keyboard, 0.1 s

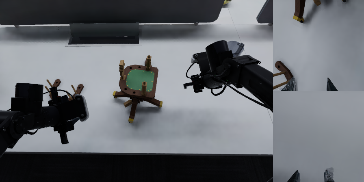R 221 603 410, -9 91 41, 98 0 21, 30. L -215 572 286, 39 78 49, 24 42 -87, 36. Camera 707, -2 84 54, 100 3 0

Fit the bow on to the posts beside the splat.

L> a16 f16 w13 k1 q7 l7
